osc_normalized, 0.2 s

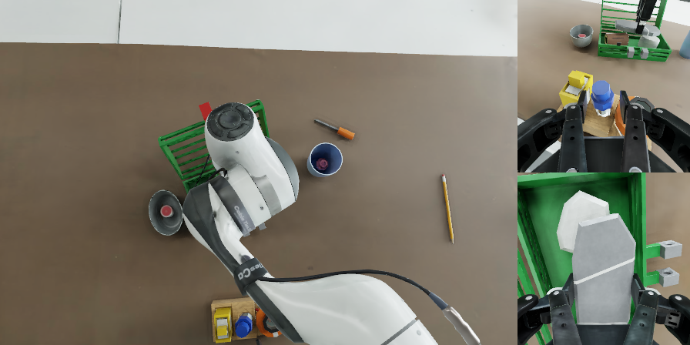R 532 24 77, -18 -2 -98, -95 -27 18, 61. L 191 -2 123, 81 33 -48, 42 -91 8, 41. Camera 449 0 875, 16 -2 -99, 2 -100 2

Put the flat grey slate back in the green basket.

[0.000, 0.003, 0.001, -0.001, -0.005, 0.005, 0.52, 0.000, 0.000, 0.000, 0.000, 0.000, 0.000, 0.04]
